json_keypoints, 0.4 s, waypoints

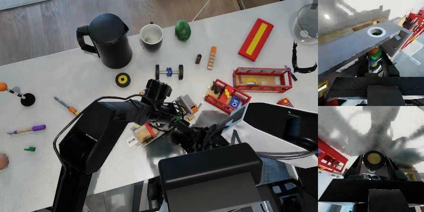R 241 -84 49, 27 -2 -96, -36 93 -11, 60. L 324 -50 50, -2 -61 -79, 29 -76 58, 30. Camera 169 52 816, 26 -5 -96, -18 -98 0
{"right": {"points": [208.9, -82.1, 164.2, 255.4, -120.8, 53.3, 226.9, -47.1, 44.1]}, "left": {"points": [326.5, 23.8, 144.7, 330.9, -68.6, 64.4, 316.5, -30.9, 35.5]}}

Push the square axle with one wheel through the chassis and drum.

{"right": {"points": [223.7, -76.1, 165.6, 264.3, -94.7, 52.5, 250.9, -59.0, 48.4]}, "left": {"points": [325.4, 22.3, 145.2, 323.7, -58.9, 56.2, 318.0, -43.6, 44.7]}}
